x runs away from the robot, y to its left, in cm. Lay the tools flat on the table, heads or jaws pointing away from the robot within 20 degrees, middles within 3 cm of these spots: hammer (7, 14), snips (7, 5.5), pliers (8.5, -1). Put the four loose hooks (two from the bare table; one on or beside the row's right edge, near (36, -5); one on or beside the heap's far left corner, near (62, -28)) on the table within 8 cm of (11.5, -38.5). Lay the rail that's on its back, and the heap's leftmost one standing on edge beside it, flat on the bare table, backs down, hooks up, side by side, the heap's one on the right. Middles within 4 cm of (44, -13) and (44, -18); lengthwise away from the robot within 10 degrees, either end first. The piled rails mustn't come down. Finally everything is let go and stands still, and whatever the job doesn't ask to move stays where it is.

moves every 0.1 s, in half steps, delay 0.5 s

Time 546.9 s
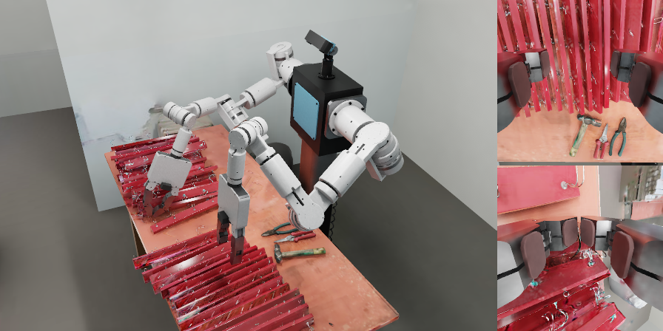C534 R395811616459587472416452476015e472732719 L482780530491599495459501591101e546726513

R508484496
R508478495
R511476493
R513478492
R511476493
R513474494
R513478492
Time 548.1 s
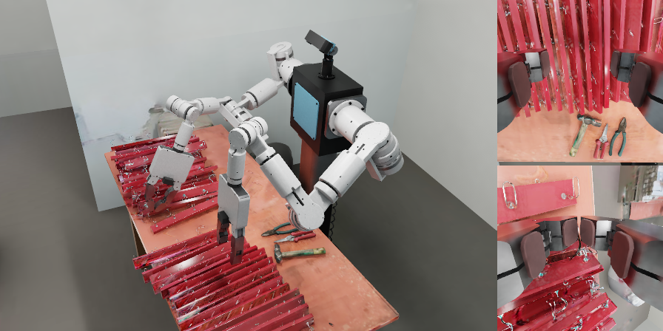C534 R398803615459587472416452476015e475733715 L482780530491599495459501591101e546726513

hold
R510496495
R519490490499498497500
R522488487
R522488487499498496500
R524488487
R524488485501500496500
R517492489
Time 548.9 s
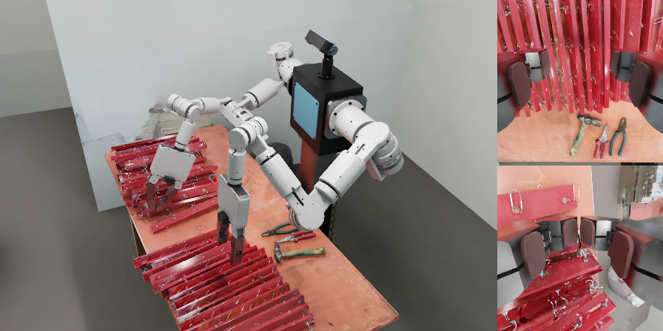C534 R400801614459587471416452475015e476733714 L482780530491599495459501591101e546726513

R518494492502498494500
R522492491502498494500
R525492490502498494500
R526492488502498494500
R525492490502498494500
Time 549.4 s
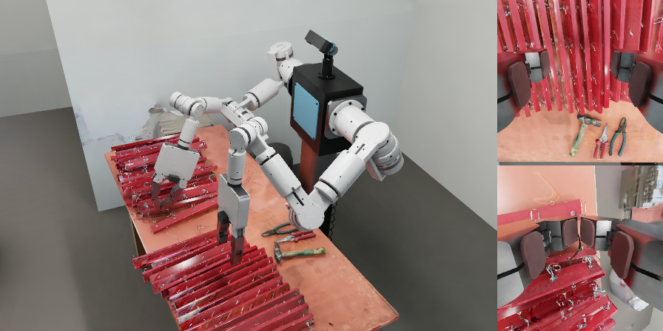C534 R406798610461587470415454475015e477733712 L482780530491599495459501591101e546726513

R526490488502498494500
R520492490
R524496494502500494500
R527500497502498494500
R527500497502498494500
